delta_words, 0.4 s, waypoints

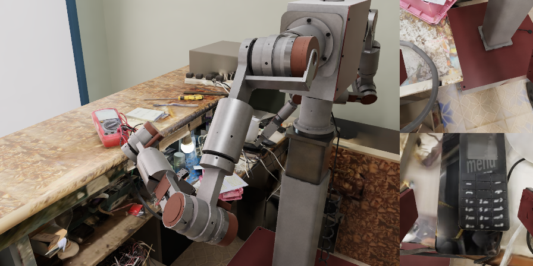R 295 769 1587, -51 83 21, 41 2 91, 69. L -39 674 993, 50 74 45, 67 0 -74, 84. Camera 824, 0 42 91, 100 0 0

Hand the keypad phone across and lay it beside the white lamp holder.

R right 9 down 5 away 13 tipaway 1 cw 1 open 1 L tipaway 0
